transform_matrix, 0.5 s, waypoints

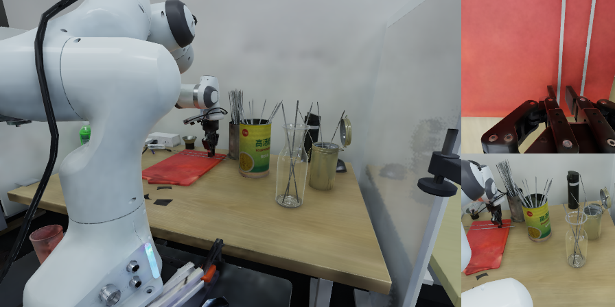R 699 236 36, -1 1 -100, 99 10 -1, 20. Camera -218 -335 386, 85 43 -31, 45 -89 0
matrix: -0.101 0.995 -0.006 0.699 0.995 0.101 0.010 0.236 0.010 -0.005 -1.000 0.036; gripper: 0.020

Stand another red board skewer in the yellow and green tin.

matrix: -0.104 0.995 -0.003 0.703 0.995 0.104 -0.007 0.236 -0.007 -0.003 -1.000 0.036
